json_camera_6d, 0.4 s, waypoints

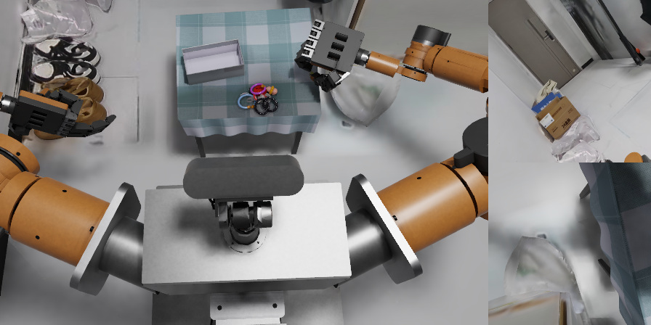R 206 -290 1394, -10 28 96, 53 83 -18, 17, tips -96 -80 142, -87 -101 142, -56 -108 138, -37 -90 43, -19 -109 36. L -521 -195 1296, -1 -74 67, 100 -3 -2, 151, tips -94 46 167, -183 207 115, -159 231 111, -37 91 43, -19 109 34. Camera 1279, -1 -34 -94
{"right": {"position": [0.206, -0.290, 1.394], "rotation": [0.842, -0.489, 0.230, 0.530, 0.827, -0.185], "gripper": 0.017, "thumb": [-0.096, -0.080, 0.142], "index": [-0.087, -0.101, 0.142], "middle": [-0.056, -0.108, 0.138], "ring": [-0.037, -0.090, 0.043], "little": [-0.019, -0.109, 0.036]}, "left": {"position": [-0.521, -0.195, 1.296], "rotation": [-0.032, -0.674, -0.738, 0.999, -0.028, -0.018], "gripper": 0.151, "thumb": [-0.094, 0.046, 0.167], "index": [-0.183, 0.207, 0.115], "middle": [-0.159, 0.231, 0.111], "ring": [-0.037, 0.091, 0.043], "little": [-0.019, 0.109, 0.034]}}

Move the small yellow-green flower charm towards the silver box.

{"right": {"position": [0.060, -0.298, 1.384], "rotation": [0.868, -0.446, 0.220, 0.479, 0.868, -0.133], "gripper": 0.015, "thumb": [-0.096, -0.080, 0.143], "index": [-0.087, -0.101, 0.142], "middle": [-0.056, -0.107, 0.138], "ring": [-0.037, -0.090, 0.043], "little": [-0.019, -0.109, 0.036]}, "left": {"position": [-0.521, -0.195, 1.296], "rotation": [-0.032, -0.674, -0.738, 0.999, -0.028, -0.018], "gripper": 0.151, "thumb": [-0.094, 0.046, 0.167], "index": [-0.183, 0.207, 0.116], "middle": [-0.159, 0.231, 0.111], "ring": [-0.037, 0.091, 0.042], "little": [-0.019, 0.109, 0.034]}}
